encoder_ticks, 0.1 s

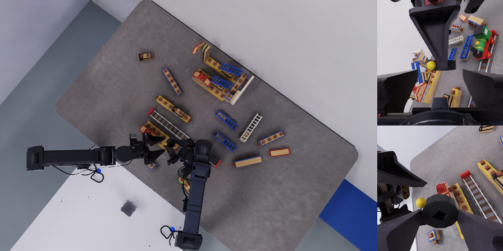R joints 26 103 91 -49 -48 161, 317 5 228, -7 82 -57, 84 -26 -48, 50. L joints -50 69 41 10 -13 -130, 293 32 237, 77 -56 -31, -55 -34 -76, 66. Camera 296 -116 1526, 10 9 -99, 61 -79 -1
2347,3217,3087,1489,1499,3878,50,1476,2830,2517,2161,1905,571,66

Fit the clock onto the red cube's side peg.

2347,3217,3087,1489,1499,3878,7,1483,2866,2527,2188,1912,574,67
